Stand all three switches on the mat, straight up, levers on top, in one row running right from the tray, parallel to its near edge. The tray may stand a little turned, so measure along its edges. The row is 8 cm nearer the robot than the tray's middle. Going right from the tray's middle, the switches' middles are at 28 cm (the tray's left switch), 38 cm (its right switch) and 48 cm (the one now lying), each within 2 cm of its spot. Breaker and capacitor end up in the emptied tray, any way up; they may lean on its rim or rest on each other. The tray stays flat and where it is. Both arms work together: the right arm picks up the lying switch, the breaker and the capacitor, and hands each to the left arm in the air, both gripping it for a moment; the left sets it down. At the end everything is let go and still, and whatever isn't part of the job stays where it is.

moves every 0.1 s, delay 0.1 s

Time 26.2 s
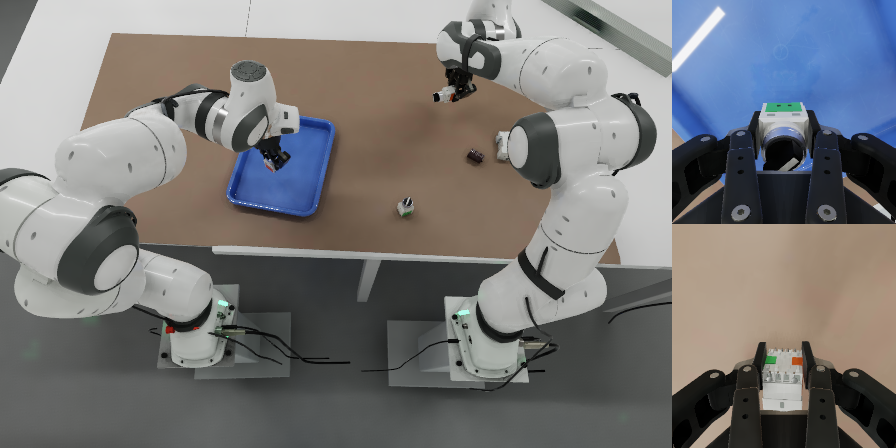C567 R584740456500600500536500407033e596636342 L452738393499600501576501435038e404623295

L503496497
L503499497
L504501497
L503502498
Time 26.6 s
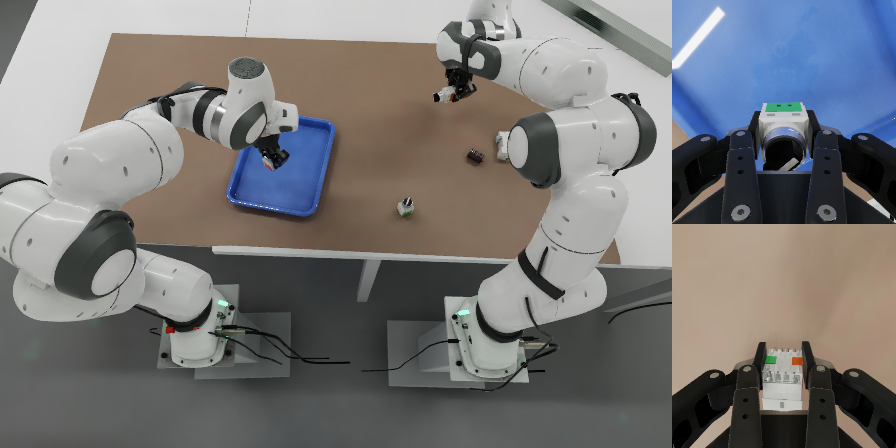C567 R584740455500600500536500407033e596636342 L452736392499600500575501434038e404623293

L502503499
L501503499
L500503500
L500503500
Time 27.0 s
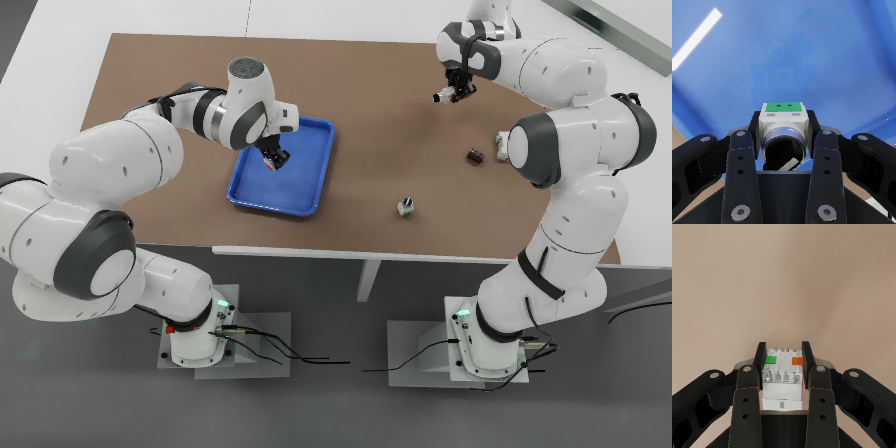C567 R584740455500600499536499407033e596636342 L453736392500600500575500434038e403623293

L500503500
L500502500
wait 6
L507501500
L513501498
L524502495
L533502494
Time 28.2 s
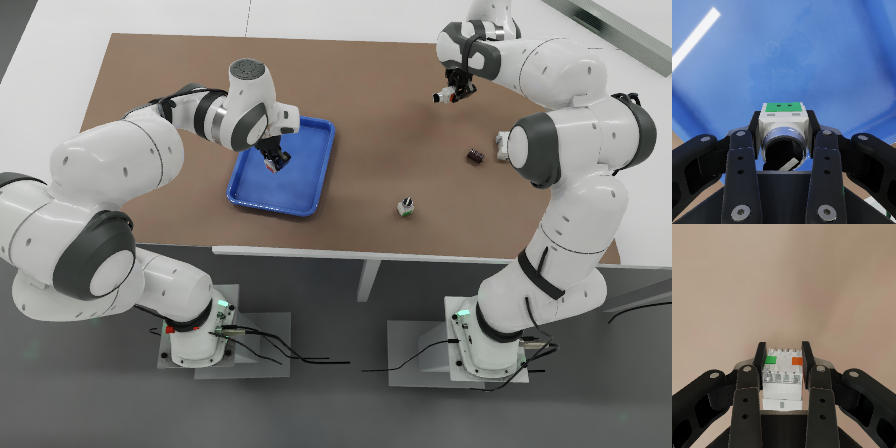C567 R584740455500600500536500407033e596636342 L454736391501600499574499433038e403623293

L540503493
L543503494
L545504495
L545504496500497501490
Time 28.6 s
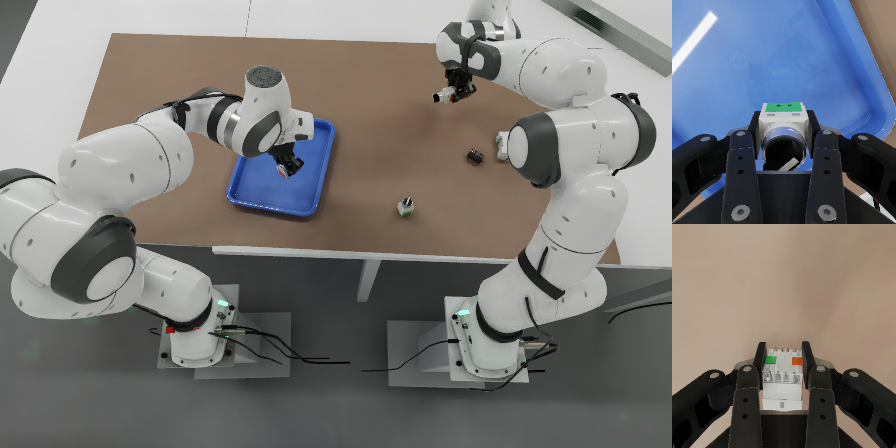C567 R584740455500600500536500407033e596636342 L463737386501600500573500432038e405623294

L545504496500497501490
L545504496500497500490
L545504496
L544504497
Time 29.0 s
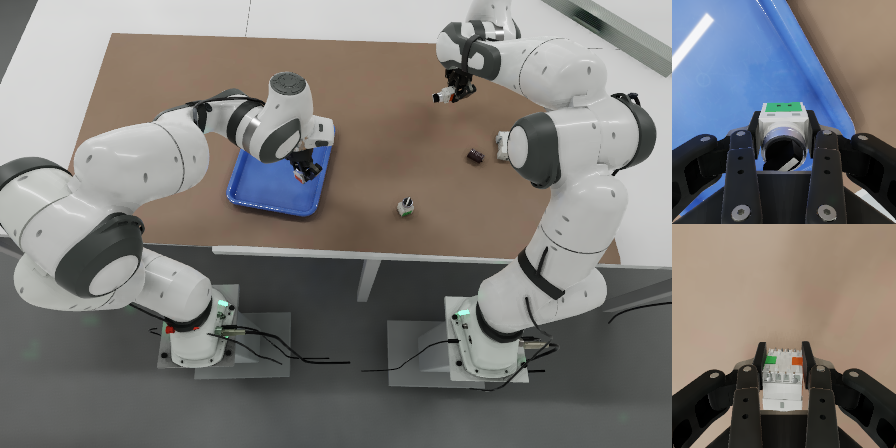C567 R584740455500600500536500407033e596636342 L475737383501600500573500432038e407623297

L544503496
L544503496
L545503497
L544504497
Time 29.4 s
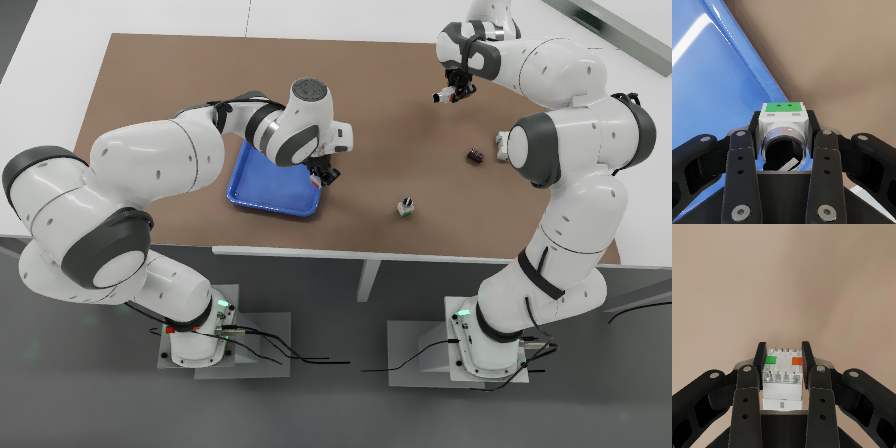C567 R584740455500600500536500407033e596636342 L485738380501600500574499432038e410623300

L544504498501498502490
L543505499501498503490
L543504499501498503490
L543504499501498503490
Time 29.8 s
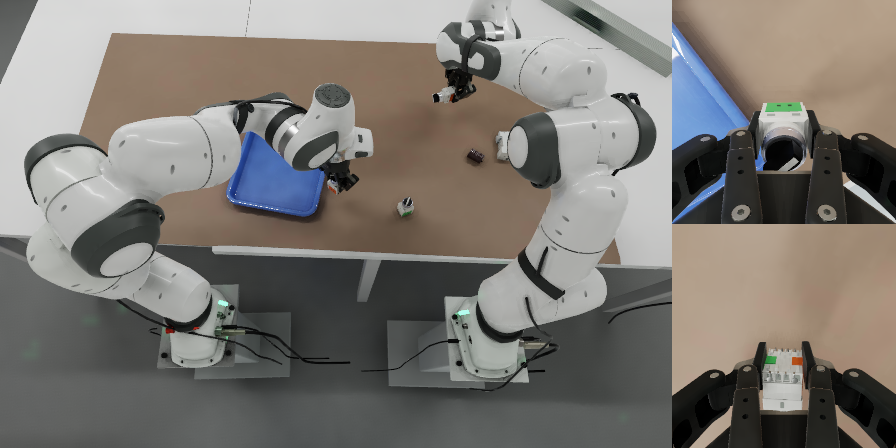C567 R584740455500600500536500407033e596636342 L498738376502600499574497433038e413624306

L542504498501499503490
L542504498501499503490
L541507498501498503490
L540510498501498503490
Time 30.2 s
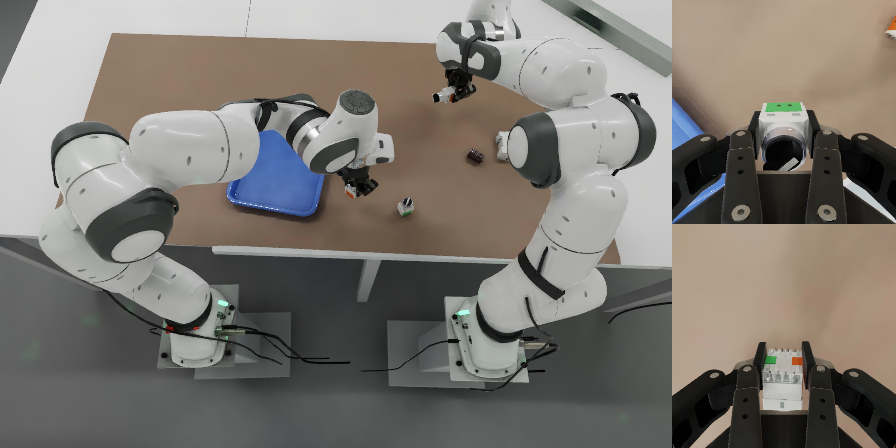C567 R584740455500600500536500407033e596636342 L510739373502600499574497433038e418625312

L535517499501498503490
L530524500501498503490
L521527503501498502490
L516527506502498502490
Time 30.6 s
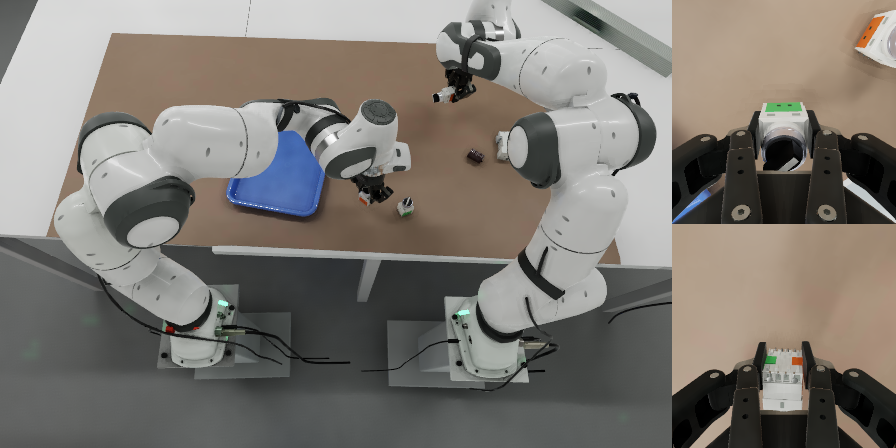C567 R584740455500600500536500407033e596636342 L519743369501600498574498433038e423628318

L511523508502498501490
L508518509503498501490
L507512509503498501490
L506509509503498501490
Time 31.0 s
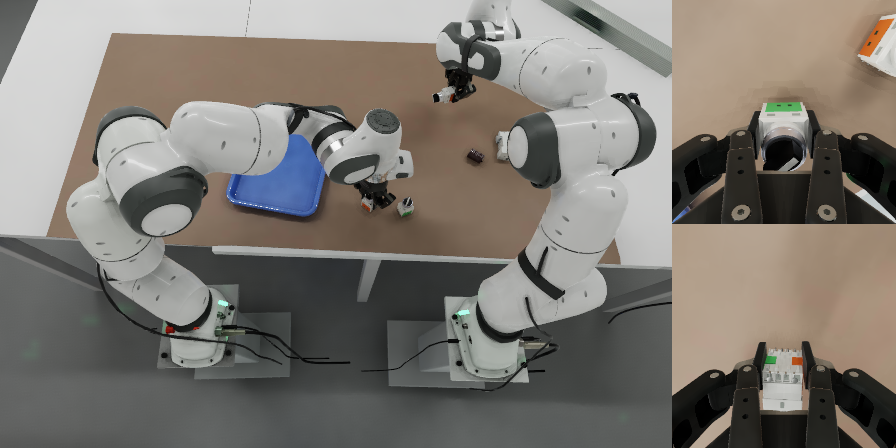C567 R584740455500600500536500407033e596636342 L521751369500600497574498433038e426630323

L505506509503498501490
L505505509504499500490
L505504509504499500490
L505503508503498501490
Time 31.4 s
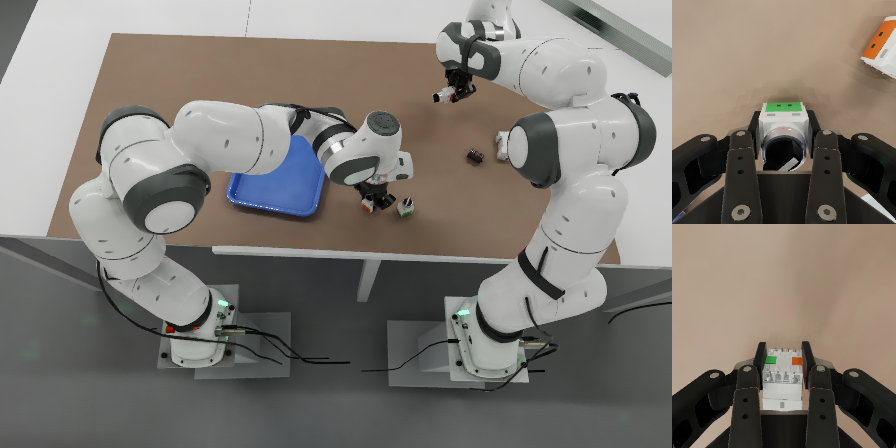C567 R584740455500600500536500407033e596636342 L521752369500600497574498433038e426631324

L504503508503498501490
L504503508503498501490
L504503508503498501527
L504502507503499501527
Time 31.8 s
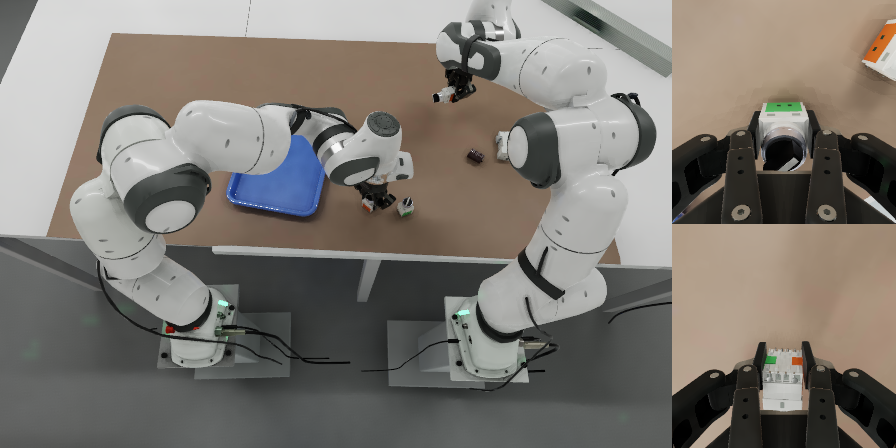C567 R584740455500600500536500407033e596636342 L521752370500600498574498433038e426631324

R498496496 L504501505502499500527
R497492491500501501490 L503501502500500500519
R494483480499502505490 L502495501500500500507
R492474470499503508490 L500488500
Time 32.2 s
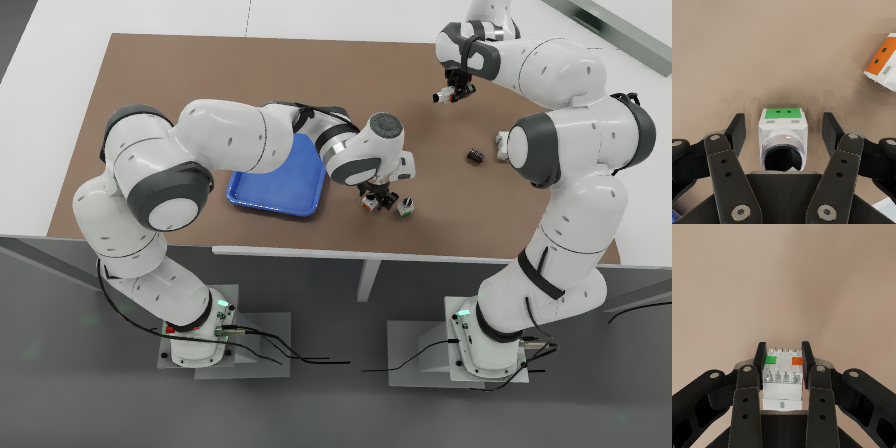C567 R584740455500600500536500407033e596636342 L522753371500600500575500434065e427631325

R490467459498505513490 L499473499
R488463450498506517490 L497460498
R490466448497506518490 L497449498500497499500
R491471448497505517490 L497442497500495496500
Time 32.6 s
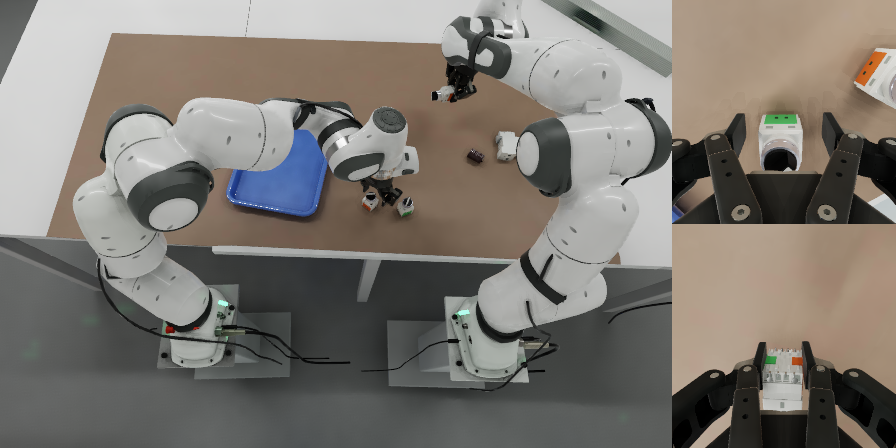C567 R581734451492600500531503405033e597632336 L524750373501600501575500434064e427631325

R494480458497502513490 L495452494499495496500
R492483459497502513490 L494457494499491492500
R489484459497502514490 L495463496499487488500
R488484456497502516490 L498464500499483485500
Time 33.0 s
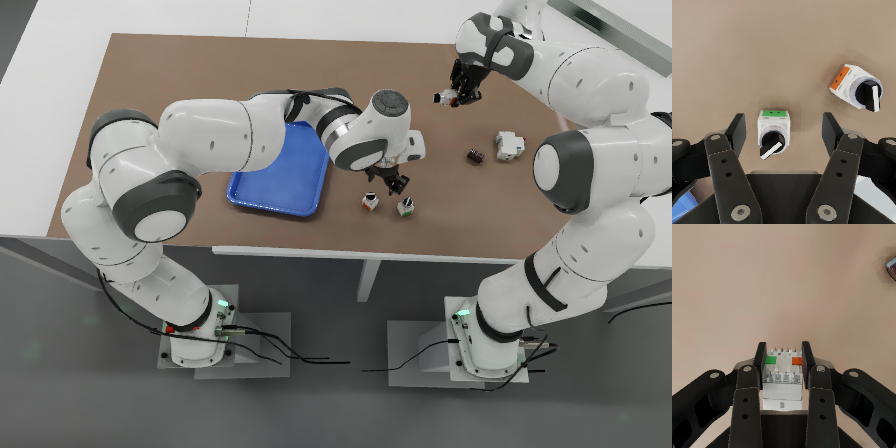C567 R579727440479598500524505403033e600626325 L528735374508600503579496439064e424629320

R488483453497503517490 L499465504500481482500
R489483451497503517490 L500467505500480482500
R489483449497503517490 L501468506500480481500
R488485449497503517490 L502470507499481481500
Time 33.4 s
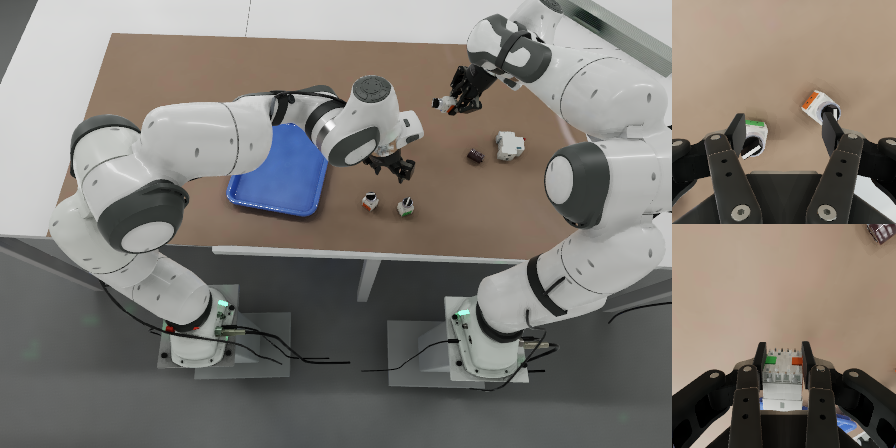C567 R575725430466594499518505402033e602624318 L533726377524597505586480454064e420627315

R488487449497503517490 L503471509498481481500
R489489449497503517490 L504473510497481481500
R489490450497503517490 L505473512496481481500
R489490450497503518490 L507474512495482481500
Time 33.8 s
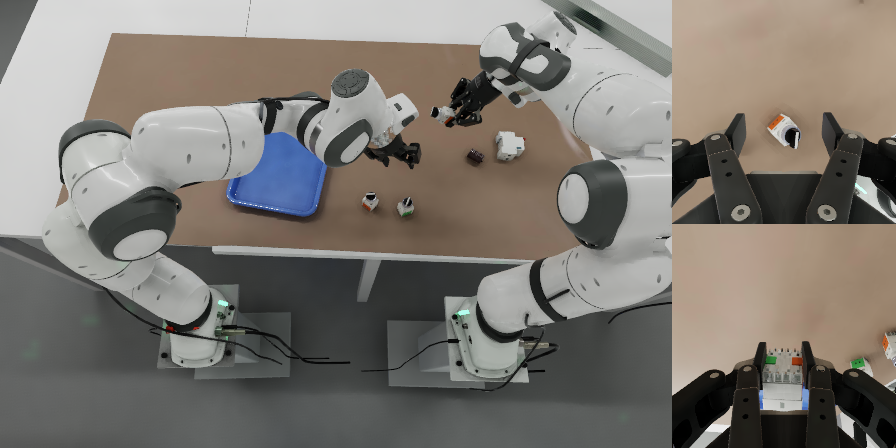C567 R572723420455589498513504401033e603622310 L538719381540591508588464468064e419626312

R488490451497503518490 L507474512495482480500
R488489451497503518490 L508474512494483480500
R489489454498503517490 L507476511495485482500
R491488463499502514490 L503483505497490487500
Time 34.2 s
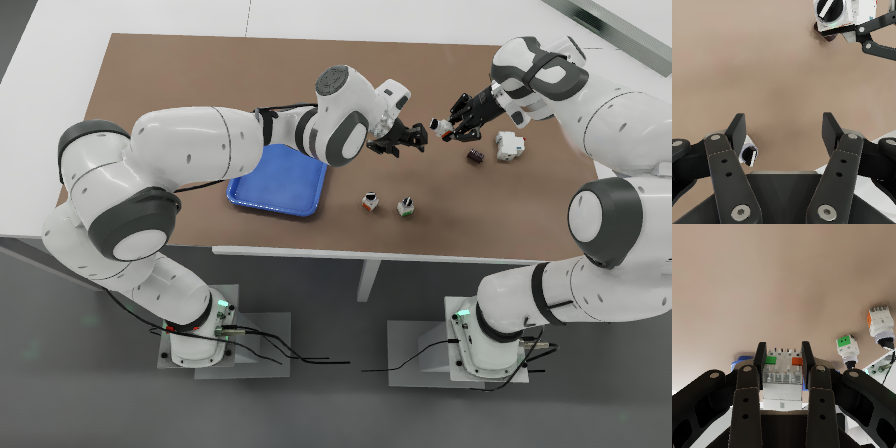C567 R569724407442581496507500400033e605620301 L545710387558581512582443490064e418626312

R492488468500501512490 L503486503498493489500
R492487472500500511490 L503488501498495491500
R492488474501500510490 L503489501499496492500
R493488476501500509490 L503490501499497493500
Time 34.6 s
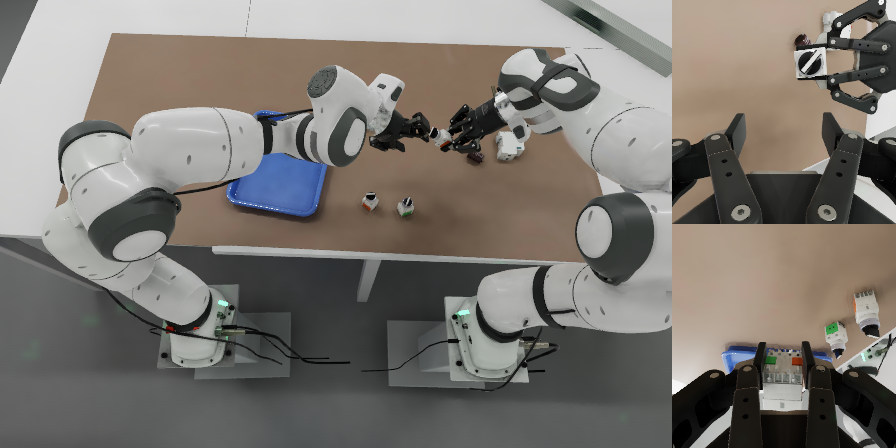C567 R567724401436577496505499400033e606620296 L547707389564575514576435499064e419626312

R495488480501500508490 L503491501500498494500
R495487481501500508490 L504491501500499495500
R495487482502500507490 L505491502500500496500
R495487483502500507490 L506491502500500496500
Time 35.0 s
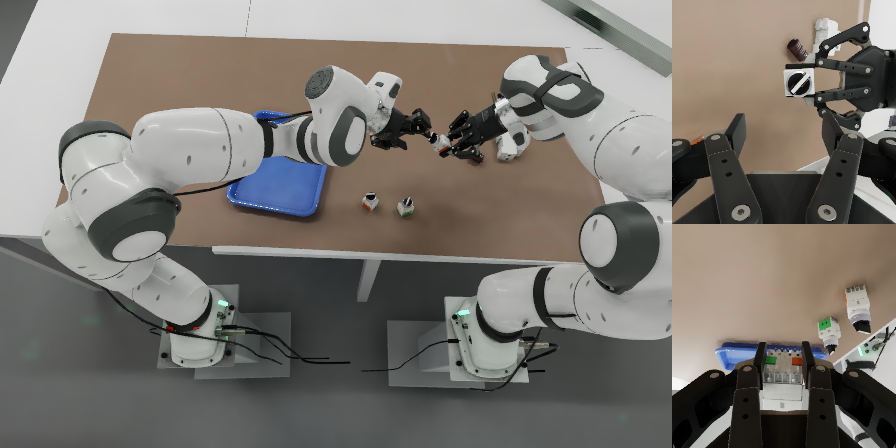C567 R566724396434575495505498400033e607620292 L548705390567573515573432503064e419626312

R495487482502500506490 L507491503500500496500
R495487485502500506490 L505494502500500496500
R496488488502499506490 L504496501500500497500
R496488491502500506490 L502497500
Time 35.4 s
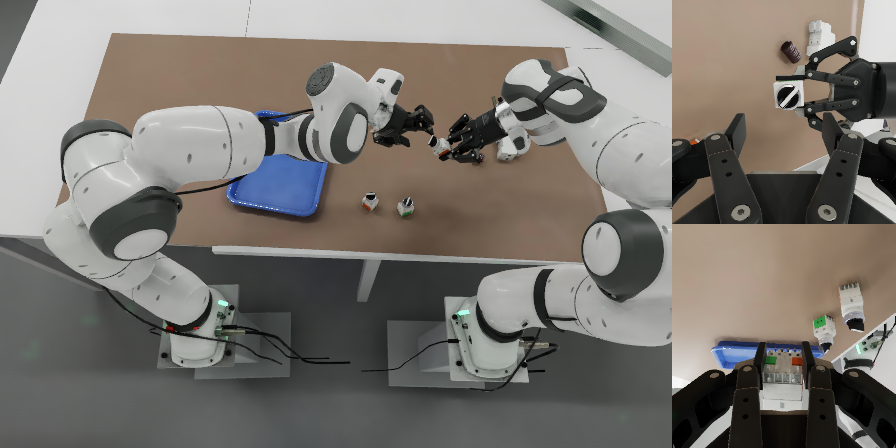C567 R565724393433574495504498400033e607620290 L549703391568572515572431504064e419626313

R496488492502500506490 L501497499
R496488493502500506490 L501497499
R496488493502499505490 L501497499
R498490494502499504490 L501498498
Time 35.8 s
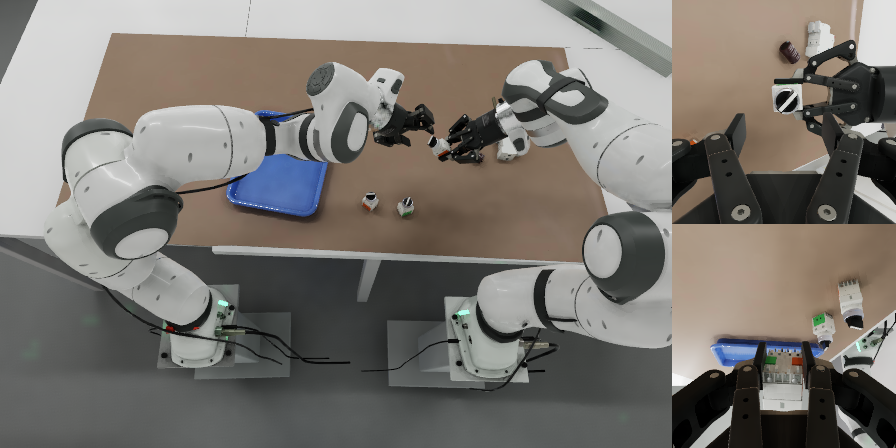C567 R565723393432573496504498400033e607621288 L550703391568571515572430504064e419626313

R499492495502500503490 L500498498
R499496497
hold
L498500500
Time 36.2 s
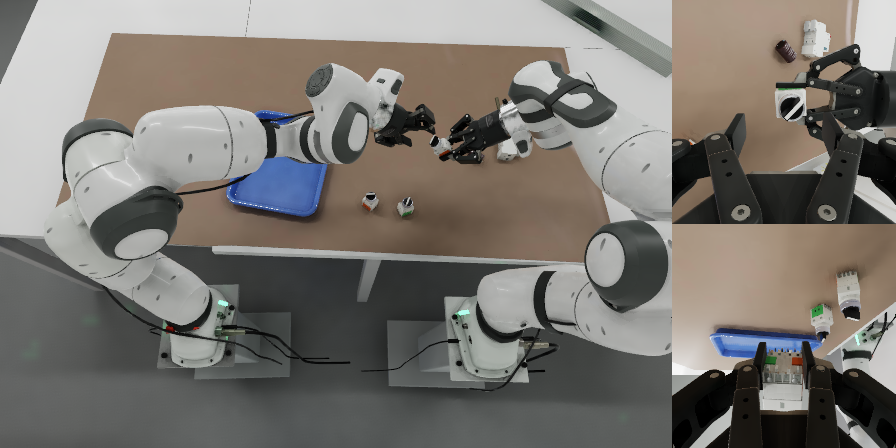C567 R564720391429571497504500400033e608621286 L550702391570570515571429504064e419626313

R499502501 L498500500
R499502502 L498500500
R500502502 L498500500
R500502503 L498500500
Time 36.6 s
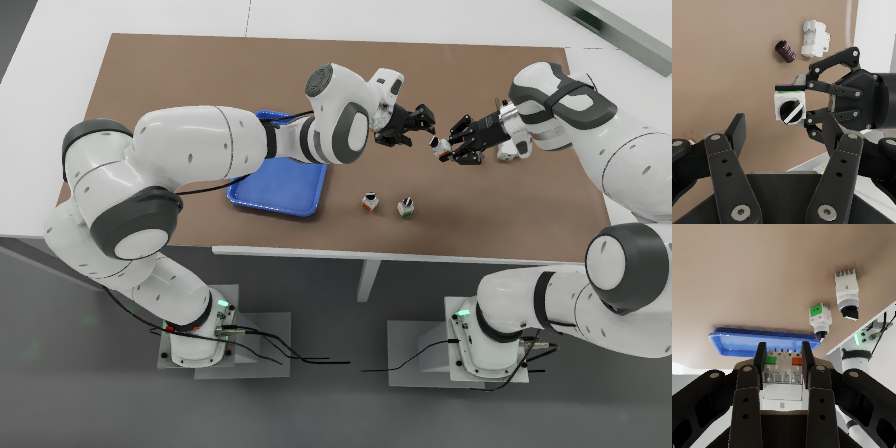C567 R564720391429570497505500400033e608621285 L550702391570570515571429503064e419626313

R501502503 L498500500
R501502503 L498500500
R500502503 L498500500
R500502503 L498500500
R500502503 L498500500
R500502503 L504504500
R500502503 L510507500
R500502503 L518515500
R500501503 L526524502
R500500503 L532530503
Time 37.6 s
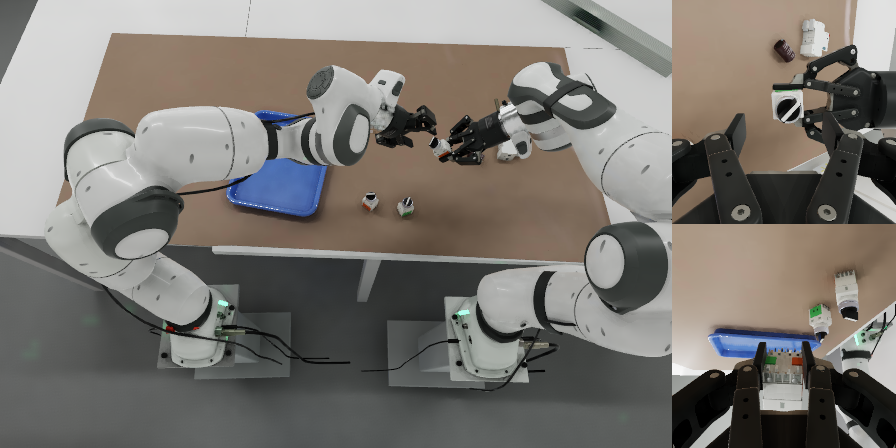C567 R564721391429570497504500400033e607621285 L551702390570570516570429503064e420626313

R500499503 L537533505
R500499502 L537529505
L535525506
L530519506
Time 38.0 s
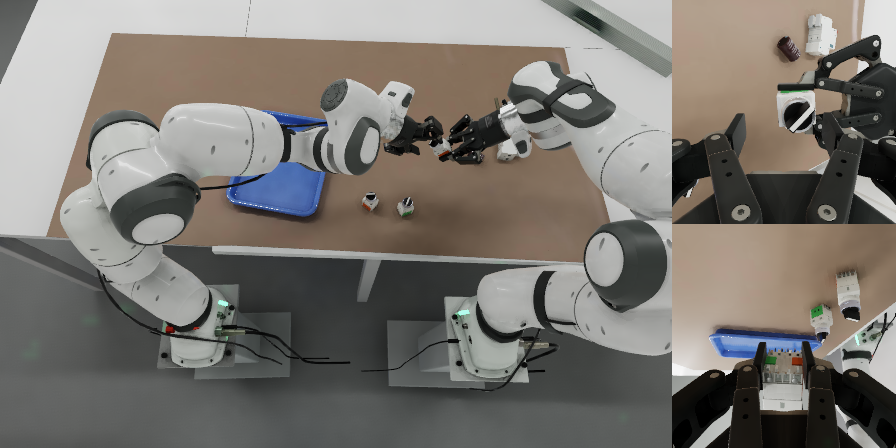C567 R564721391429571497504500400033e607621286 L557711390569570516571430502064e424629319

L526514505
L521511505
L518509504
L516507504
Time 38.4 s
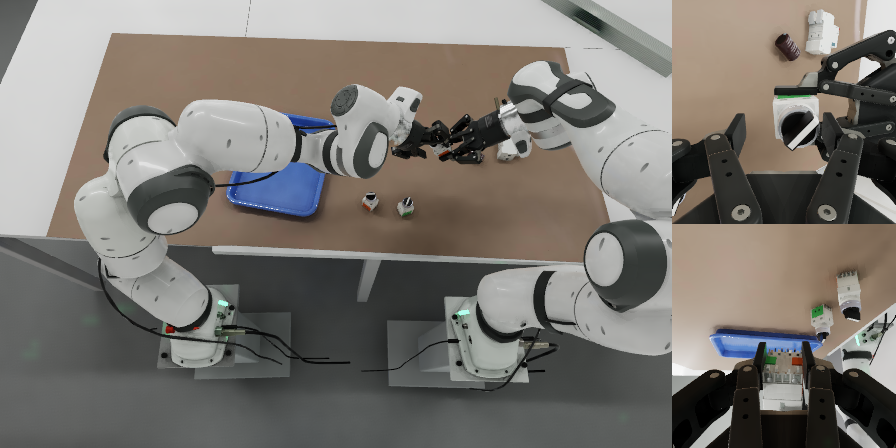C567 R564721391429571497504500400033e607621286 L562715390570570515571429502064e428632324

L514507504
L513505504
L512505503
L511504503
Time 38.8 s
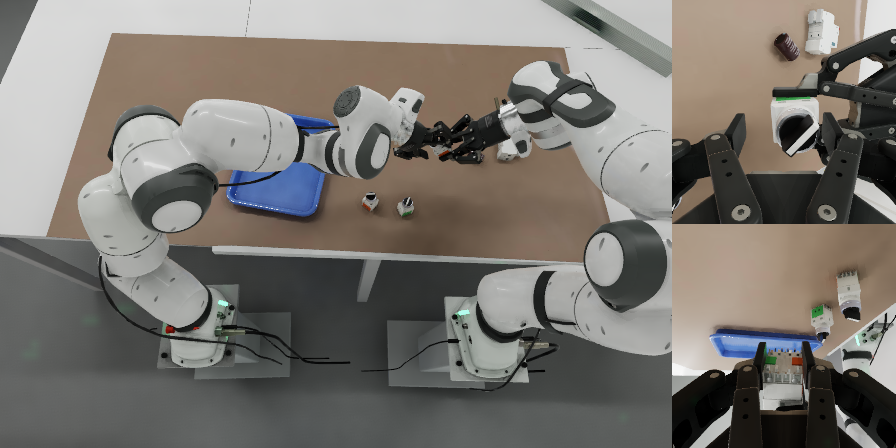C567 R564721391429571497504500400033e607621286 L563716391570570515571429502064e429632325

L510504503
L510504503499499500460
L510504503499499500460
L509504503499499500460
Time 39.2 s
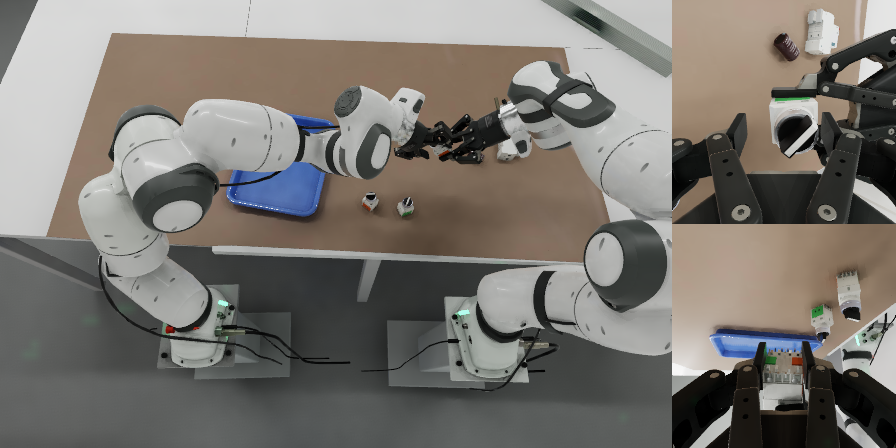C567 R564721391429571497504500400033e607621286 L564716391570570515571429503055e430633326

L507505502499500500460
R499498499 L503506501499500501463
R498497498 L502505500499500501463
R498496497 L501504500499500500463
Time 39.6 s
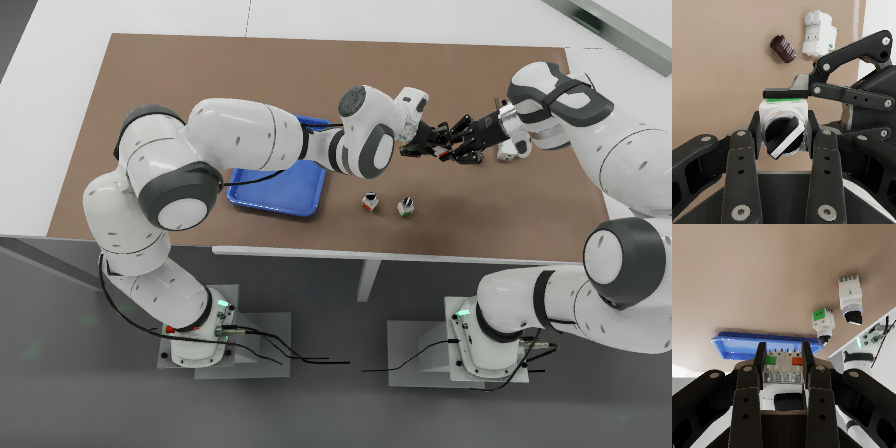C567 R565722392430571497504500400033e607621287 L566716391570570516571429502037e431633327

R497495497 L501503499
R497495497 L500503499
R497495497 L500503499
R497495497 L500503499
R497495497500499501535 L500503499
R497495497500499501535 L500503499
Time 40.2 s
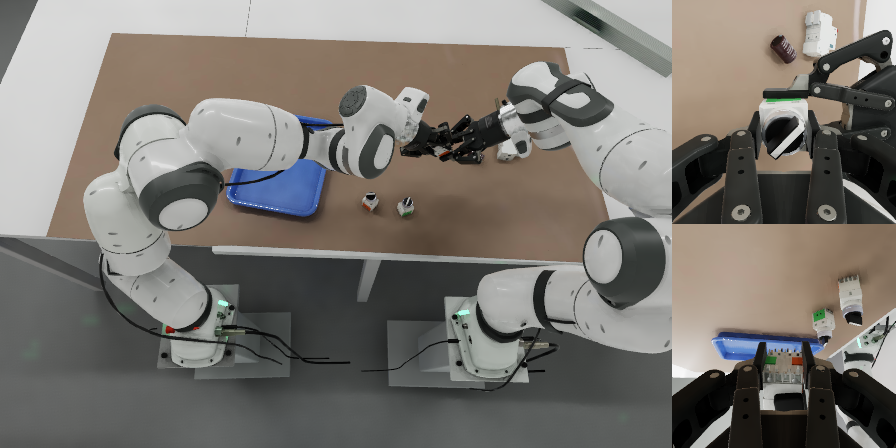C567 R565722392430571497504500400033e607621287 L566717391570570516571429502037e431634327

R497495497500499501535 L500503499
R500497499500500500528
R509499502500502499516 L501494500
R514499502 L500490500
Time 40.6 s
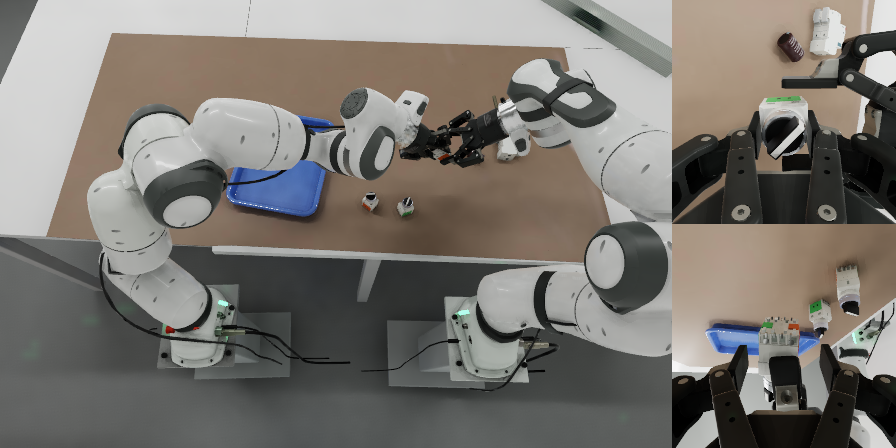C567 R563719391429570496507501400065e607621285 L566720391569571514571430504037e432634328

R523494503 L500492494
R532488504 L500497488
R540489506498501497500 L500502481502502504490
R545493509498501495500 L499507476504504508490
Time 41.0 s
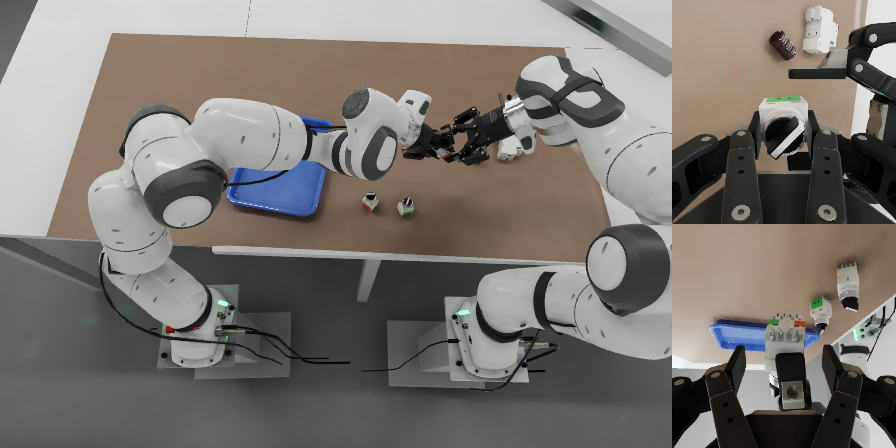C567 R566715392428569497506502400068e608621284 L568718390570570514570429503037e433635328

R546501511498502492510 L498510473507508514490
R545508513498502489510 L497511471509511518490
R544514516497503486510 L495511470509513521490
R544518517497502485500 L494507472509513522490
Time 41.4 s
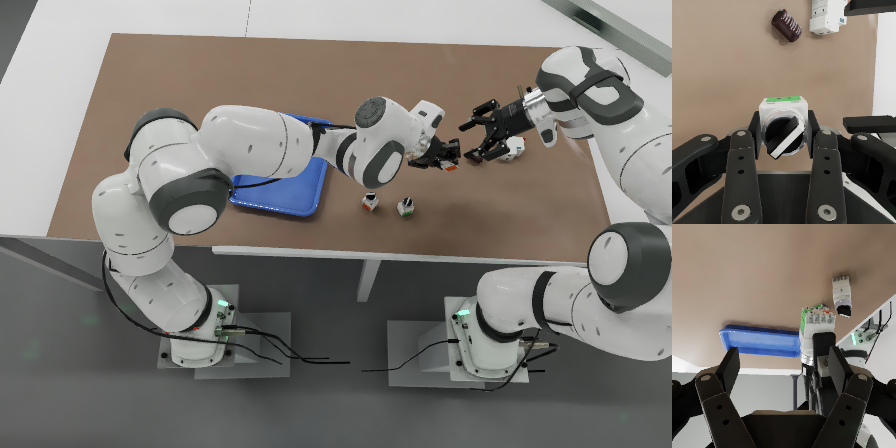C567 R576712393431573498505502400078e608621284 L571722383564576514577437492037e435635325

R544523519497502484500 L493505475508514522490
R544527522497503484500 L493506478508514522490
R544530525497503483500 L493508481508515522490
R544532526497503483500 L494512483508515523490
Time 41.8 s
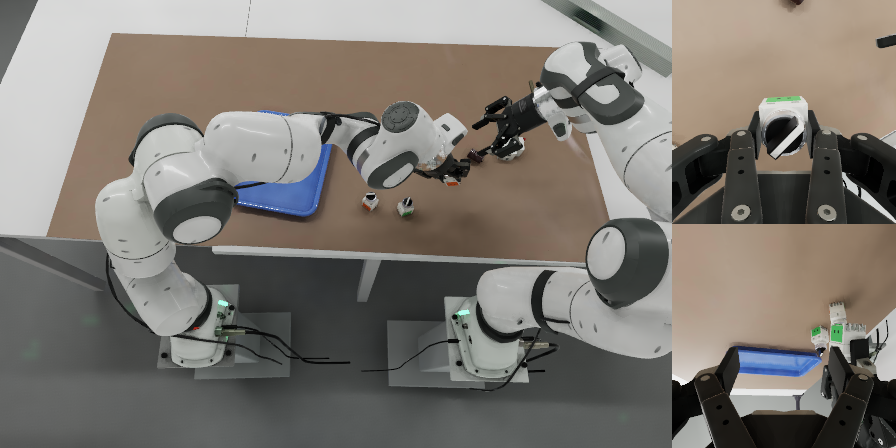C567 R585713395439579498504501400078e608621284 L572724374552585511584452477037e437635323

R544532526497503483500 L496517485507516522490
R544532526498503483500 L499521487507516522490
R544531526498503482500 L500525491506517522490
R543530526498503482500 L500527493506519522490
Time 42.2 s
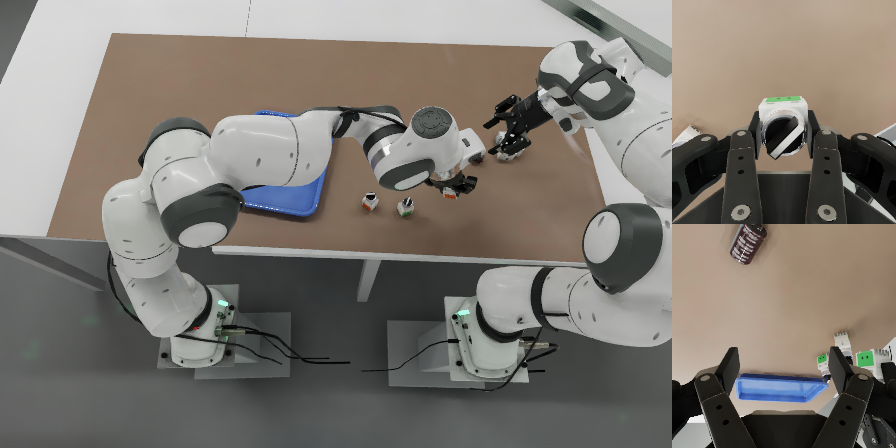C567 R596719400451587499501499400078e607620290 L571727366534594509587473459037e441637322

R543530525498503482500 L500527497505519522490
R543529525498502483500 L499527500504519521490
R543530525499502483500 L499529502504516518490
R543530526499502483500 L499530504504513515490
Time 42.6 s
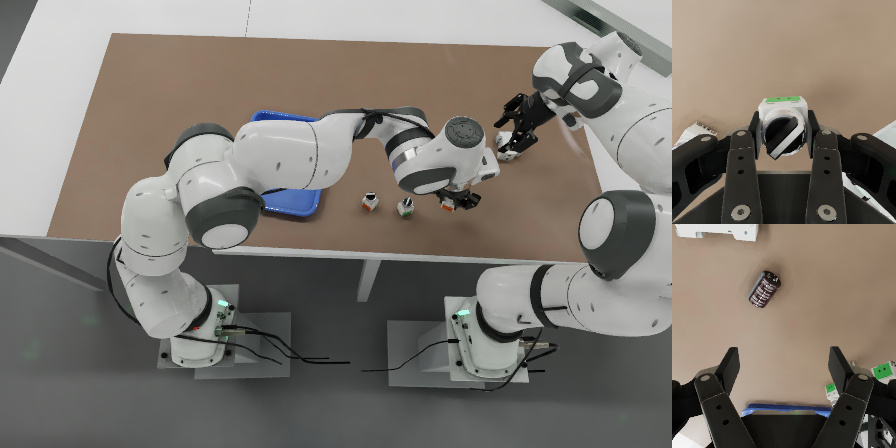C567 R605723404463593499499499400078e607620294 L572735361518598507582489443037e448643324

R543531526499503483500 L498533506504508510490
R542531525499503483500 L496534507503505507490
R542531525499502483500 L494530509503503506490
R542531525499502483500 L494525510504503504490
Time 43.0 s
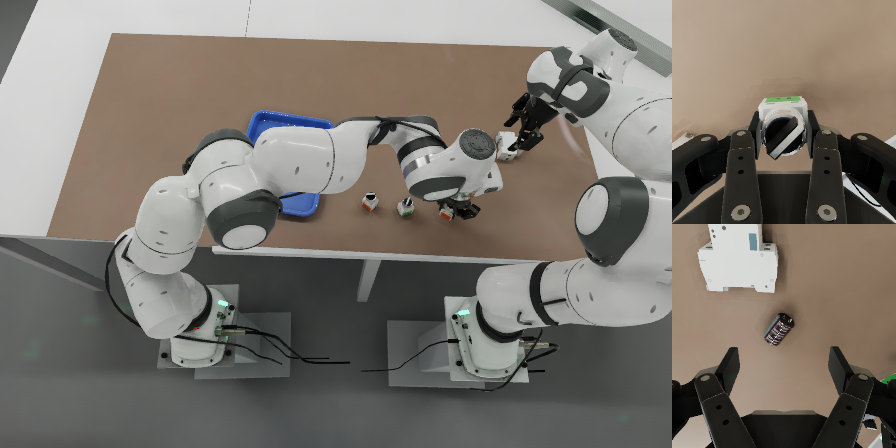C567 R614728408475597500496499400078e607620299 L573744360511599506578495438037e454648325

R541532525499502484500 L495519511505502503490
R538531524500502485500 L495514511505502502490
R531527520500501488500 L494509510505502502490
R527526518500501489500 L494506510505502502490
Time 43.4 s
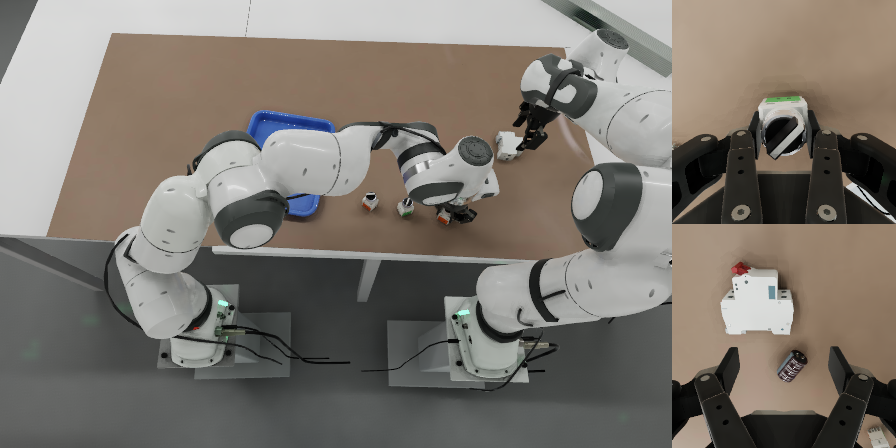C567 R624733413489599500494499400078e607621305 L573751360509599505577496437037e456651327

R525523517499501491500 L493505510505502503490
R524522516499500492500 L493505509504502503490
R522521516500500493500 L493506509504502503490
R521521515500500493500 L493506509504502503490
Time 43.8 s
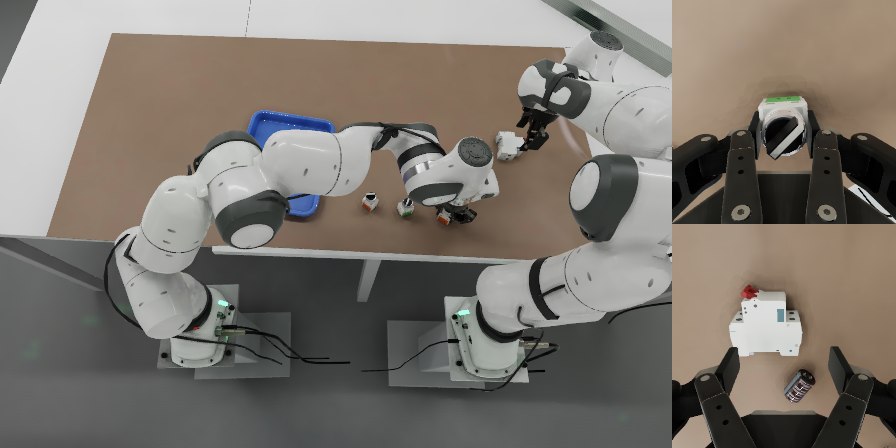C567 R628736414494600500493500400078e608621308 L573751360510599505577496437037e456651327

R519521514500500494500 L493507509504502503490
R519520513500500494500 L493508509504502503490
R519519514500500495500 L493508509504502503490
R518519513499499495500 L493509509504502503490
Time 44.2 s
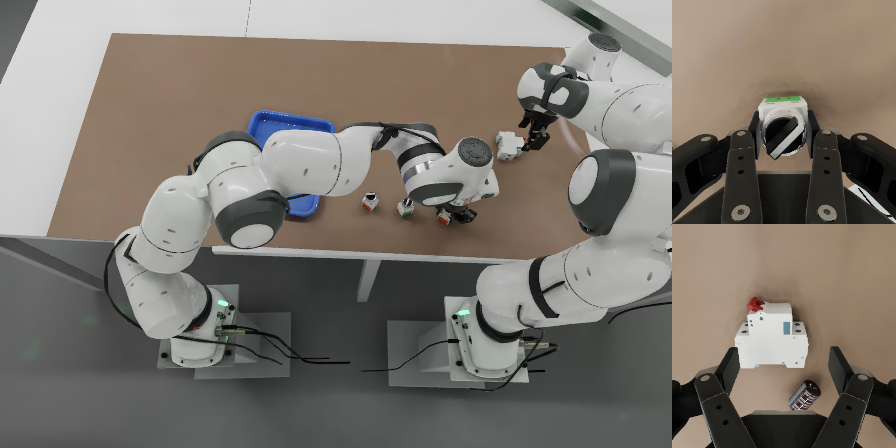C567 R630738416496600500492500400078e608622310 L573751360510599505577496437037e456651327

R516517512499499495500 L493509509504502503490
R515516511499499496500 L493509509504502503490
R513515510500499496500 L493509509504502503490
R513514510500499496500 L493509509504502503490
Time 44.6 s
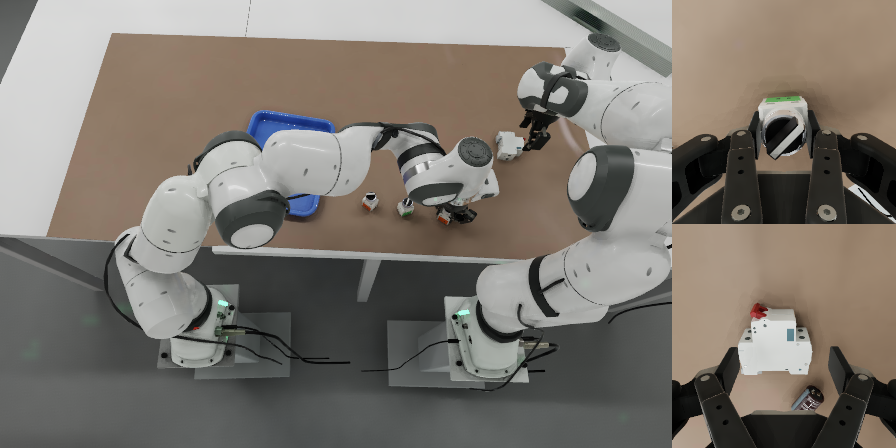C567 R631740416497600500492500400078e608622312 L573751360510599505577496437037e456651327

R512514509500499496500 L493508508504501502490
R512514509500499496500 L493508506503501502490
R510513508499499497500 L493508506
R506510507 L494508504
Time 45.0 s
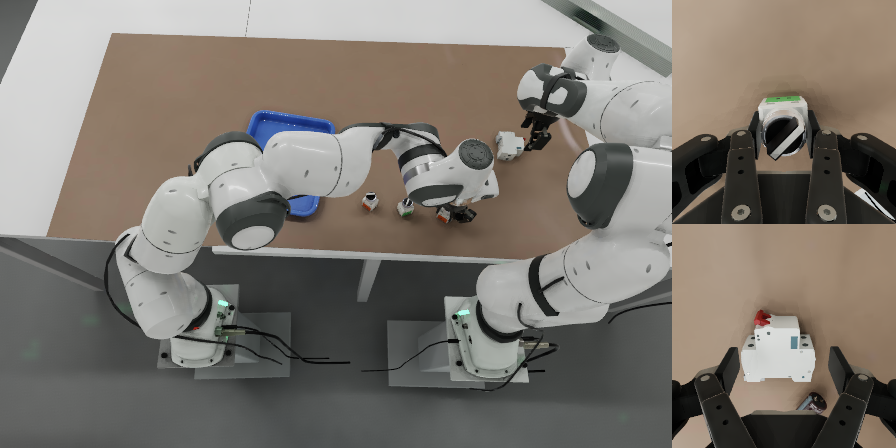C567 R633741417499600500492500400078e608622313 L573751361509599508576498436037e457651326

R503505505 L494508503
R500501503 L494508503
R499498500 L494507503
R499496498 L494507503
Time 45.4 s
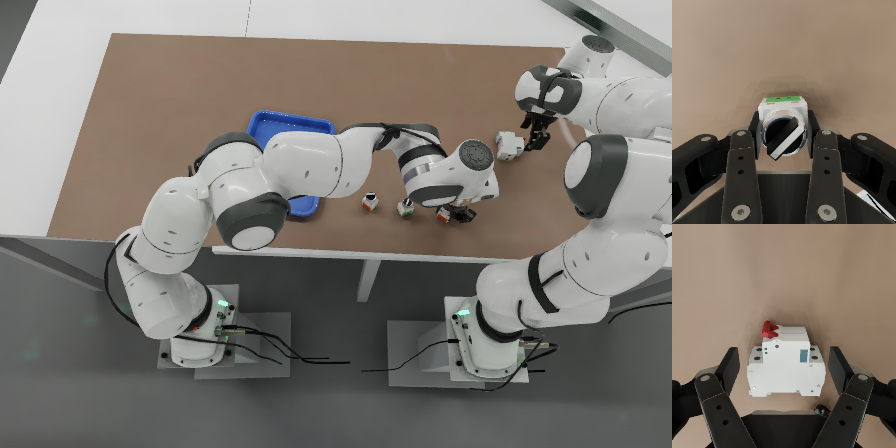C567 R635744419500600499493499400078e609623317 L573751361509599509576499435037e457651326

R499496497 L494507503
R499497496 L494507502
R499497496 L494507502
R499497496 L494507502
R499497496 L494507502
R499497496 L494507502
R499498496 L494507502
R499499496 L494507502
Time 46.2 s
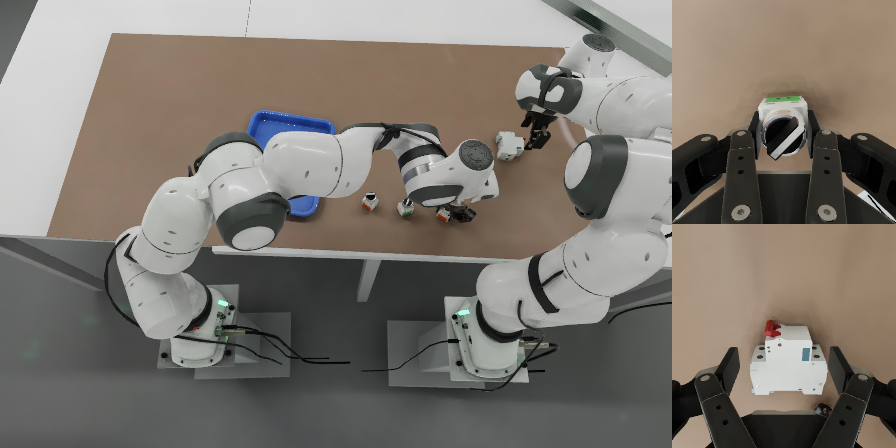C567 R635743420500600500493500400078e609623317 L573751362509599509576499435037e457651326

R499501495 L494507502
R499501495 L494507501
R499501497 L494507501
L494507501
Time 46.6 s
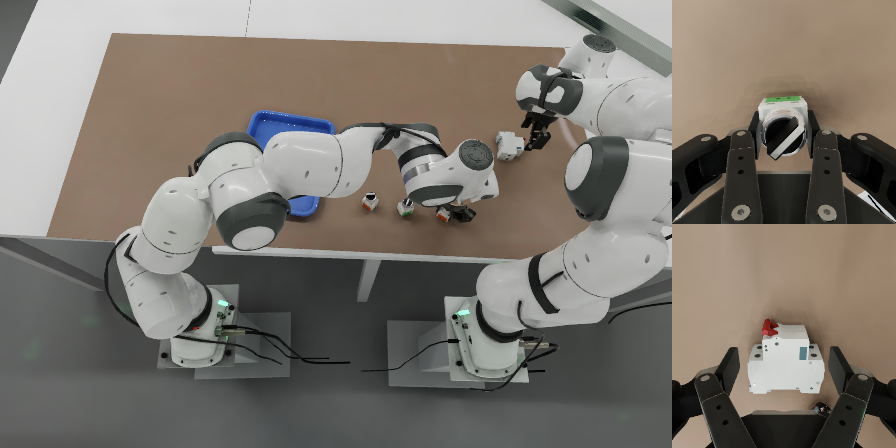C567 R635743419500600500493500400078e609623316 L573751362509599509576499435037e457651326

L494507501
L494507501
L494507501
R500505500 L494507501500499502522
R500511500 L494507501500499502522
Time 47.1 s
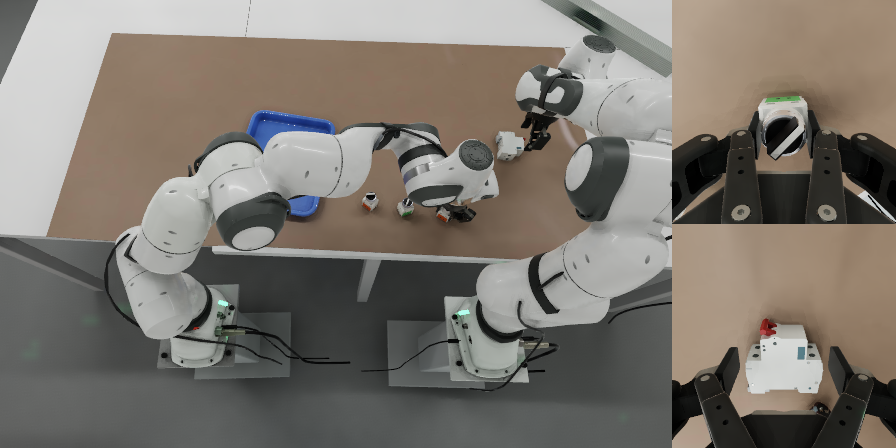C567 R635743419500600499493499400078e609623316 L573751362509599509576499435037e457651326

R500518500 L494507501500499502522
R500525501 L496505500500499501515
R501527505 L501489498
R502528507 L503477497
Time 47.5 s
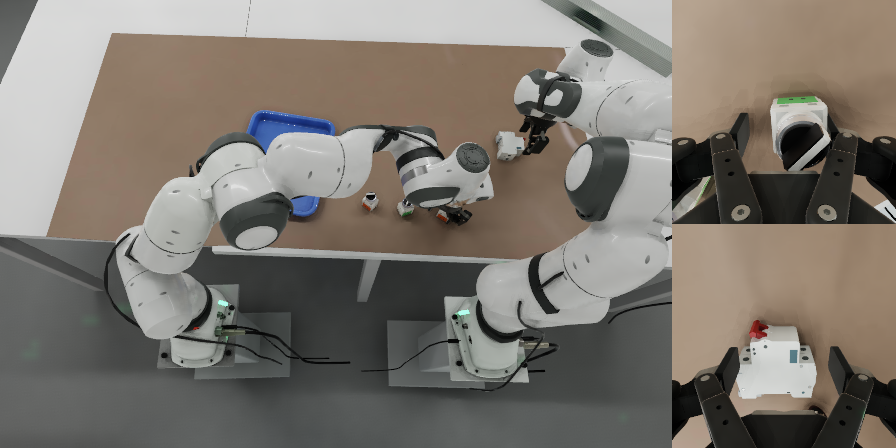C567 R634746417500600498493498400078e609623316 L571756363506599509577501436059e457652327

R502525509 L503462497
R502522510 L502448498
R502517511 L500451497
R502515511 L494446498499499499500
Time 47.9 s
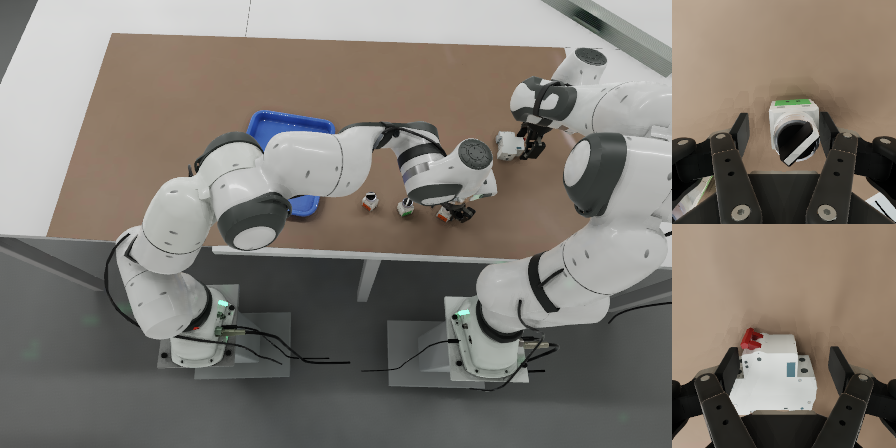C567 R634750416500600498493498400078e609624318 L572752364508599510577500436059e457651326

R501513511 L490445499498498498500
R501513510 L487442500497497497500
R501512510 L487452499496497498500
R501512510 L481453501495495495507
